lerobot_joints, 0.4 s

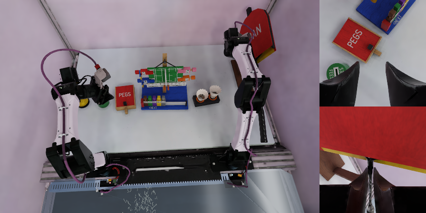R joints -1 126 121 -67 59 -1, 436 -457 208, 15 -86 -49, -27 -52 81, 6. L joints 13 76 69 -55 49 53, 300 262 217, 48 -67 -57, -81 -59 0, 40. Camera -184 38 978, 47 -1 -88, -4 -100 -2
{"right_j1.pos": -0.8, "right_j2.pos": 126.0, "right_j3.pos": 120.6, "right_j4.pos": -66.9, "right_j5.pos": 59.2, "right_j6.pos": -1.4, "right_grip.pos": 7, "left_j1.pos": 13.0, "left_j2.pos": 75.7, "left_j3.pos": 68.7, "left_j4.pos": -55.1, "left_j5.pos": 48.6, "left_j6.pos": 53.0, "left_grip.pos": 46}

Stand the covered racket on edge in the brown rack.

{"right_j1.pos": -1.1, "right_j2.pos": 130.8, "right_j3.pos": 118.6, "right_j4.pos": -62.4, "right_j5.pos": 69.3, "right_j6.pos": -7.3, "right_grip.pos": 0, "left_j1.pos": 13.0, "left_j2.pos": 75.7, "left_j3.pos": 68.7, "left_j4.pos": -55.1, "left_j5.pos": 48.6, "left_j6.pos": 53.0, "left_grip.pos": 46}
